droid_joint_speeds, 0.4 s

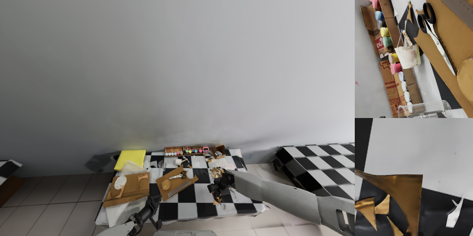R joints -34 -55 83 94 10 -24 48, 376 -237 90, -6 13 -99, 97 24 -3, 6. L joints -16 58 -48 -105 -58 8 -15, 314 172 160, 69 -59 -42, -32 28 -91, 31. Torso joints -378. Base. Camera 156 60 973, 77 0 -64, 0 -100 0

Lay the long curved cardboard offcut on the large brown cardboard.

[0.01, 0.14, -0.07, 0.00, -0.15, -0.10, 0.03, 0.99, 0.15, 0.00, -0.10, 0.00, -0.17, -0.26, 0.06, 0.65, 0.000, 0.000, 0.000, 0.000]
